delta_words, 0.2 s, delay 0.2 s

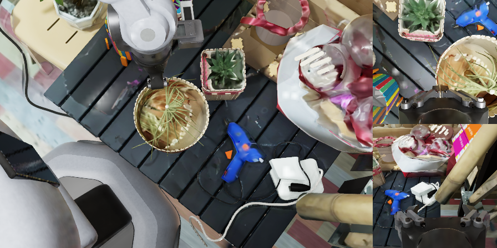R 182 917 -94, 47 62 63, 81 0 -59, 90. L -59 963 272, 1 100 -9, 13 -10 -99, 3. Camera 1115, 0 98 19, 100 0 0

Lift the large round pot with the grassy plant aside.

L left 1 up 1 near 1 tipaway 0 close 3
